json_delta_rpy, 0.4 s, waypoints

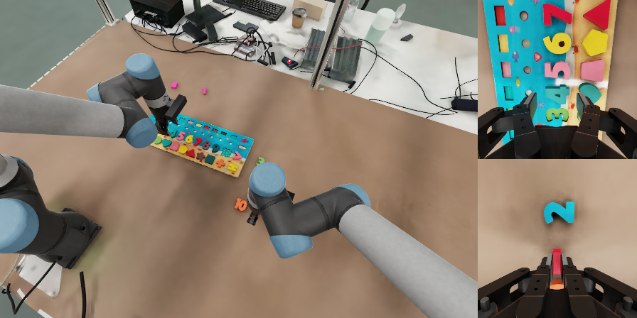R 340 23 34, 0 1 -100, -100 -1 0, 9. L 483 451 56, 0 1 -100, -100 -7 0, 50. Camera 156 -2 760, 40 20 -89, 44 -90 0

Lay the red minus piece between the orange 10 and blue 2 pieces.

{"right": {"position": {"x": -1.5, "y": -2.0, "z": -6.8}, "rotation": {"roll": -0.4, "pitch": 0.3, "yaw": 0.3}, "grip": 0.28}, "left": {"position": {"x": -0.3, "y": 0.5, "z": -0.3}}}
